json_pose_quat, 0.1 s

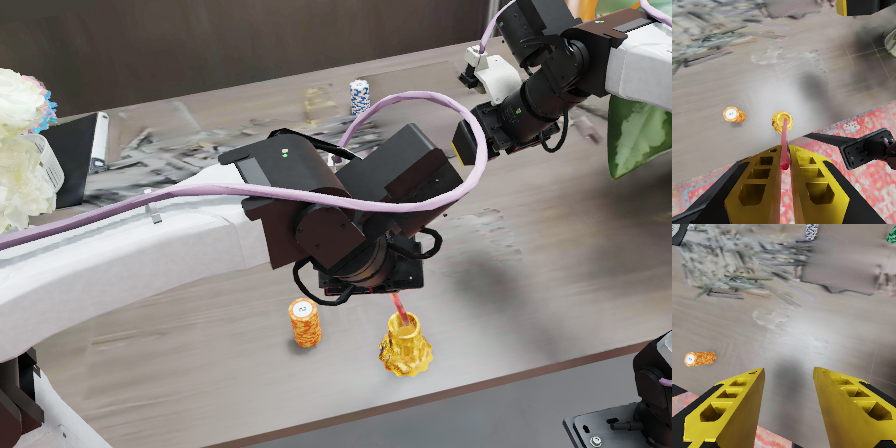R 336 -197 216, 51 28 -82, 32 -94 -12, 49. L 150 -10 239, 51 -27 -81, -30 -95 13, 6. Camera -242 72 701, 71 -7 -70, -19 -98 -9
{"right": {"position": [0.336, -0.197, 0.216], "rotation": [0.104, -0.943, -0.140, -0.284], "gripper": 0.049}, "left": {"position": [0.150, -0.010, 0.239], "rotation": [0.106, 0.944, -0.124, 0.286], "gripper": 0.006}}

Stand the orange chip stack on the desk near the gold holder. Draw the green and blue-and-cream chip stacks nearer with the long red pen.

{"right": {"position": [0.337, -0.197, 0.216]}, "left": {"position": [0.153, -0.023, 0.212], "rotation": [0.070, 0.951, -0.134, 0.270], "gripper": 0.000}}
